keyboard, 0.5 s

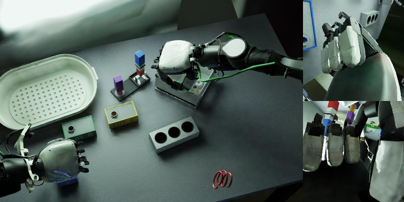R 69 920 576, -27 84 -48, 87 0 -48, 19, tips 42 95 67, 45 51 72, 24 75 5, 38 73 -10, 51 70 -25. L -238 954 357, 0 100 1, 96 0 27, 68, tips 32 -116 78, 34 -22 81, 22 -73 12, 37 -72 -1, 51 -71 -14. Camera 1008, 0 87 50, 100 0 0

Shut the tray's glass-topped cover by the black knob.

R> a2 f13 s4 i2 l1 x19 L> z6
